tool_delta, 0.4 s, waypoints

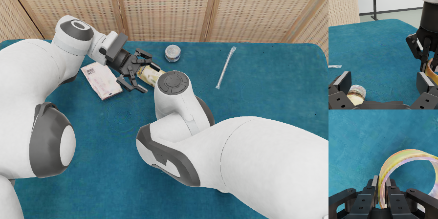R 16 792 263, 0 100 -1, -83 -1 -55, 7. L -45 711 416, 85 33 -42, -44 0 -90, 85. Camera 860, -1 92 40, 100 1 0

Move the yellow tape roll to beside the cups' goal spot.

R491615505501500500493 L500500500500500500500
